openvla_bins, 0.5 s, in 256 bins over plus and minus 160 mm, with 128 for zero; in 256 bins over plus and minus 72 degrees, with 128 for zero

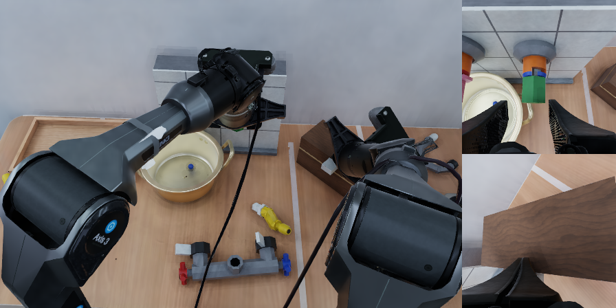R 209 6 785, -8 -4 100, 54 84 8, 0. L 7 -63 733, 2 14 99, 100 4 -3, 42. Camera 702, 0 -64 -77

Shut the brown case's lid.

127 131 130 129 128 128 0 128 128 128 128 128 128 118
